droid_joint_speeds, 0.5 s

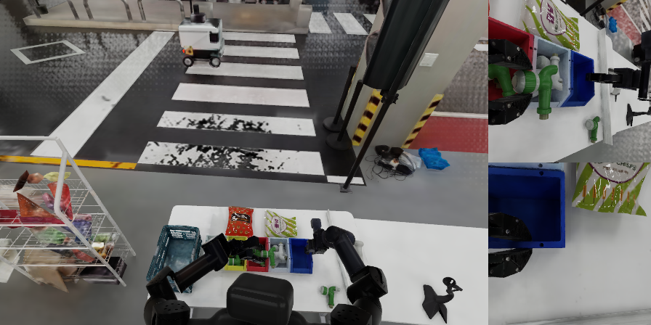R joints -46 -37 43 -62 -87 67 -34, 496 -324 67, 18 0 -98, -2 -100 0, 10. L joints -37 30 -59 -91 11 28 -38, 446 -55 133, 16 -72 -68, -99 -10 -12, 40. Camera -100 46 1386, 70 1 -72, 3 -100 1

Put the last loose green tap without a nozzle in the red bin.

[0.00, 0.00, 0.00, 0.00, 0.00, 0.00, 0.00, 1.00, 0.03, 0.01, 0.06, 0.43, -0.02, -0.45, 0.00, 0.76]
